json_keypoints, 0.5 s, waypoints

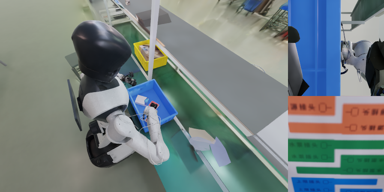R 296 -129 21, 18 13 -97, 60 -80 0, 89. L 303 262 161, 63 -77 0, 0 0 100, 51. Camera 50 -426 1054, 25 46 -85, 88 -47 0
{"right": {"points": [274.3, -145.1, 138.4, 263.6, -85.2, 21.4, 328.7, -173.1, 21.6]}, "left": {"points": [226.5, 355.3, 161.3, 302.6, 262.3, 196.3, 302.5, 262.7, 125.2]}}

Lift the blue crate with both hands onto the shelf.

{"right": {"points": [274.5, -143.5, 139.3, 259.4, -77.9, 22.7, 332.6, -175.7, 22.1]}, "left": {"points": [226.5, 355.3, 161.2, 302.5, 262.3, 195.4, 302.5, 262.7, 126.0]}}
